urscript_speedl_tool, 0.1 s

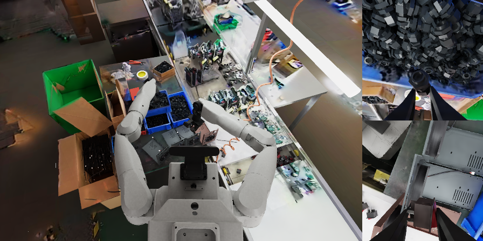R 61 1271 765, -16 96 -24, -69 7 72, 35. L -253 1263 1063, -11 94 31, -88 6 -48, 18. Camera 1475, -2 84 55, 100 2 0

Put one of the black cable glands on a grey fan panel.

speedl(in_tool([-0.063, 0.099, 0.074, 0.12, -0.01, -0.33]), a=5) # right
rq_move(253) # right
speedl(in_tool([0.000, 0.000, 0.000, 0.00, 0.00, 0.00]), a=5) # left
rq_move(255) # left
